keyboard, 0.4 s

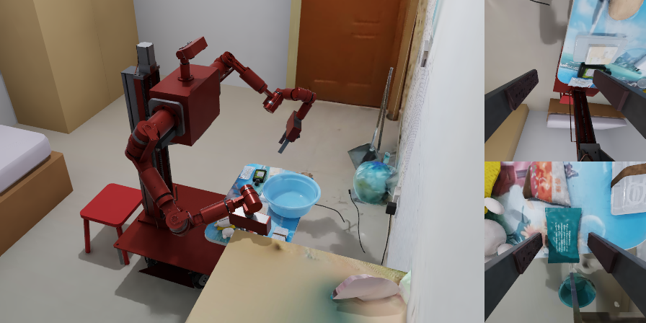R 39 1254 1262, 7 98 16, 90 0 -43, 65. L 194 1139 1804, -42 91 5, -11 1 -99, 80. Camera 1279, 0 56 83, 100 0 0

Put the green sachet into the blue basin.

R> a3 f12 w1 x6 L> x2
